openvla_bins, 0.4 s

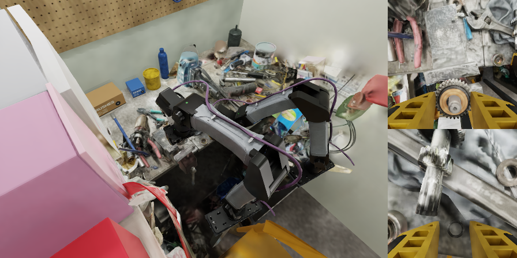R 99 18 999, -37 23 90, 71 -57 43, 29. L -58 28 756, -18 33 93, 85 -43 31, 34. Camera 827, 0 -58 -81

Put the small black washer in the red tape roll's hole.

128 128 128 129 128 129 55 128 128 128 127 128 128 69
